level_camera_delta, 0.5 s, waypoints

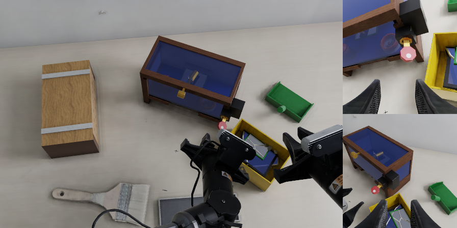R 234 675 288, -32 47 82, 93 1 36, 25. L 97 817 333, 5 56 83, 84 43 -34, 38. Camera 950, 0 89 45, 100 0 0

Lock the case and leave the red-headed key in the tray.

R500500500500500500501 L525512517521497501501
